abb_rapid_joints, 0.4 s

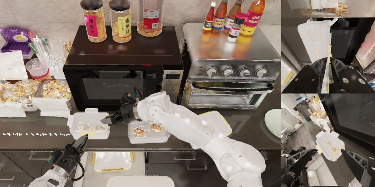R joints -21 -63 21 -89 100 48 -7, 481 141 149, 21 80 -57, 74 -50 -44, 76. L joints 128 -51 -101 -120 -128 12 -5, 421 240 78, 92 -38 -6, 6 -1 100, 6. Camera 0 3 854, 66 1 -75, 2 -100 1
T_ROB_R: MoveAbsJ [-21.0,-63.5,21.2,-89.2,100.3,47.6,-6.8], vmax, fine, tool0;
T_ROB_R: g_MoveTo 76.0;
T_ROB_L: MoveAbsJ [127.5,-50.5,-101.5,-119.5,-128.1,12.4,-4.9], vmax, fine, tool0;
T_ROB_L: g_MoveTo 6.1;

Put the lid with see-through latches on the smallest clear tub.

T_ROB_R: MoveAbsJ [-17.7,-71.9,16.7,-79.9,99.5,44.8,-5.7], vmax, fine, tool0;
T_ROB_L: MoveAbsJ [127.5,-40.3,-108.9,-113.1,-141.0,28.4,0.3], vmax, fine, tool0;
T_ROB_L: g_MoveTo 0.0;
